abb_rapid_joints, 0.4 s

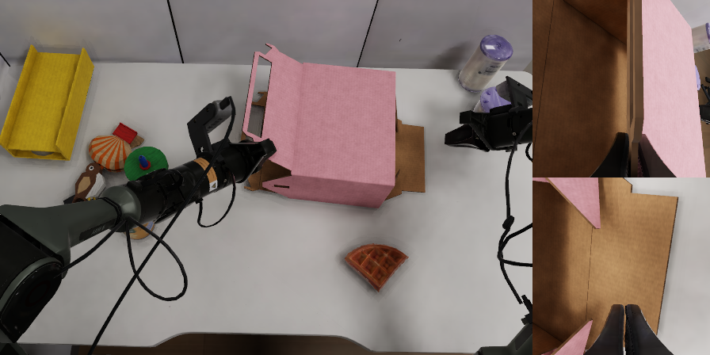R joints -26 126 -88 44 67 -42, 433 -351 92, 23 61 -76, 1 -78 -62, 0. L joints -33 107 -50 31 -30 -85, 376 -1 158, 57 -68 -45, -7 -59 81, 2. Camera 10 5 863, 40 -1 -91, 0 -100 1
T_ROB_R: MoveAbsJ [-26.3,125.7,-87.9,44.4,66.7,-41.8], vmax, fine, tool0;
T_ROB_R: g_MoveTo 0.0;
T_ROB_L: MoveAbsJ [-33.3,107.5,-50.2,31.4,-30.0,-84.9], vmax, fine, tool0;
T_ROB_L: g_MoveTo 2.5;

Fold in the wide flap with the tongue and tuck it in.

T_ROB_R: MoveAbsJ [-27.4,130.3,-89.5,44.0,66.4,-35.8], vmax, fine, tool0;
T_ROB_L: MoveAbsJ [-32.1,106.3,-49.8,34.9,-28.7,-87.4], vmax, fine, tool0;
T_ROB_L: g_MoveTo 0.0;
